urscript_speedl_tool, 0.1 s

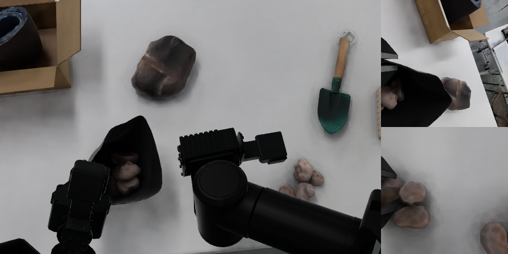R 33 1012 226, 0 100 -1, 20 -1 -98, 36. L -169 878 212, -4 65 76, 96 23 -15, 9. Camera 1031, 0 95 31, 100 0 0

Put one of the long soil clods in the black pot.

speedl(in_tool([-0.028, 0.004, -0.210, 0.24, -0.28, -0.28]), a=5) # right
rq_move(255) # right
speedl(in_tool([0.000, 0.000, 0.000, 0.00, 0.00, 0.00]), a=5) # left
rq_move(255) # left
